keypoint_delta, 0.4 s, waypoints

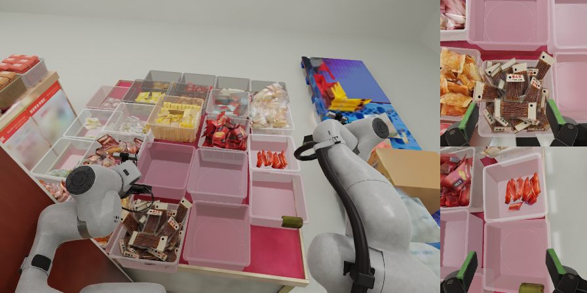R 434 734 702, -19 82 54, 96 27 -7, 91. L -293 752 472, 4 88 48, 100 -2 -6, 90. Camera 1191, 2 73 68, 100 -3 0

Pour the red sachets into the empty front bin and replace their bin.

R555602644500491511499493511
